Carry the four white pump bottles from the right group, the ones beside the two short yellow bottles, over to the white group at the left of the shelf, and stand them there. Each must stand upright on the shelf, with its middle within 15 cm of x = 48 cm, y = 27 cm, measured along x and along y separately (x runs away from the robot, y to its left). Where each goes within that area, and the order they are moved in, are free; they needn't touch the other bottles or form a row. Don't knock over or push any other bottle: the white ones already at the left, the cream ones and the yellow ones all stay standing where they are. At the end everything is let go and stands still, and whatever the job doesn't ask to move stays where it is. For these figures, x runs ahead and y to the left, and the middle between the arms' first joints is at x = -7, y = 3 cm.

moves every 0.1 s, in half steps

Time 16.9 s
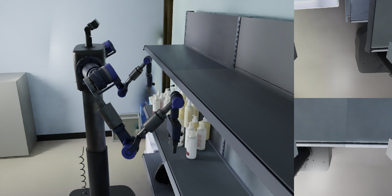C520 R535695583498600502515503401090e478678566 L502693815499600499510499401089e446678815

R503494506497494496460
R510484513495490489460
R515474522500480486468
R520466533505472480485
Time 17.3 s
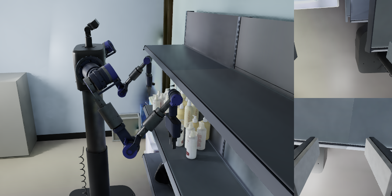C520 R536692586504600501527500404044e479677566 L502693815499600499510499401089e446678815

R524460544509464477494
R528454550511458475500e511492481
R530454550514456474500e509492477
R530454550516454474500
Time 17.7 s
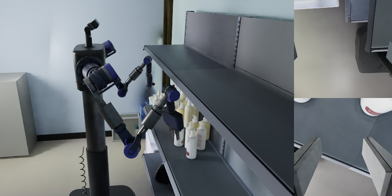C520 R541684597519597514557501418040e480676564 L502693815499600499510499401089e446678815

R530454550518456474500
R530454548521458477500
R524452546525460477500
R518448545530462476500
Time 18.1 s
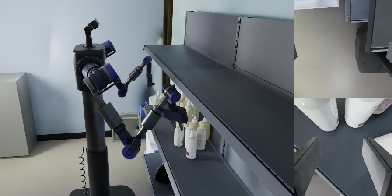C520 R547674607527589538581500441040e480676563 L502693815499600499510499401089e446678815

R509446542529468480500e489502490
R503444541531474482500e491502495
R500452532526480483500
R497460526522484489500
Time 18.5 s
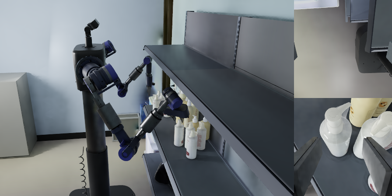C520 R547665615527575560591501458040e477677562 L502693815499600499510499401089e446678815

R499470520515488492500
R500478512511494493500
R501486506506498497500
R502492502
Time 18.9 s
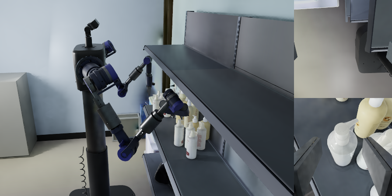C520 R546662618526571566593501462040e477678564 L502693815499600499510499401089e446678815

R502492500
R502494500
R502494500
R502496500
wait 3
R501512506
R504524515
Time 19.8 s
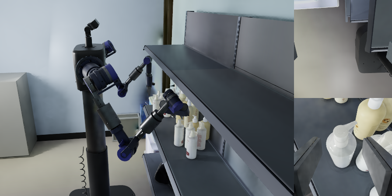C520 R547663619527570566593500462040e476678564 L502693815499600499510499401089e446678815

R508540527
R511552536
R512548534
R512540532
